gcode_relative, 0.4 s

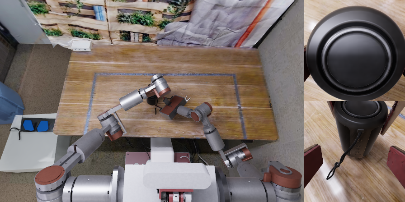R 505 0 106, 51 58 -64, 76 -65 1, 70. L 563 56 94, 13 6 -99, 42 -91 0, 79. Camera 27 60 1254, 39 0 -92, 1 -100 0

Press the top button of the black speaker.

T1 G91 G1 X-2.1 Y-0.9 Z2.4 A0.0 B0.0 C0.0 S84.0
T2 G91 G1 X-2.3 Y-12.7 Z-0.4 A0.0 B0.0 C0.0 S66.6
